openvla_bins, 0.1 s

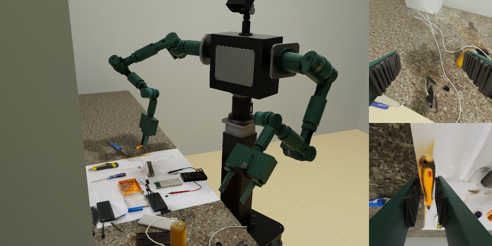R -231 118 2037, -23 95 22, 46 30 -83, 18. L 159 233 1172, -53 81 -23, -69 -26 68, 80. Base. Camera 886, 0 -94 -34

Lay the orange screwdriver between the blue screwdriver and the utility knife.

127 124 127 128 129 129 0 128 128 128 128 128 128 255 128 128 128
